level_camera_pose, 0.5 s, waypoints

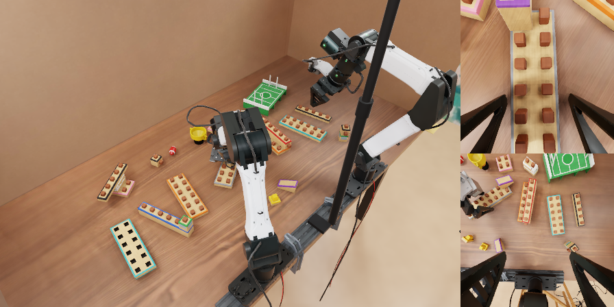R 308 657 931, -26 93 25, 71 1 70, 95. L 8 896 873, 14 86 48, 97 -1 -26, 91. Camera 912, 0 70 71, 100 0 0
R577664483474593525571501570095 L502724468514586548597499474091

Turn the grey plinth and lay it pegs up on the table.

L501724469512587549597500476091
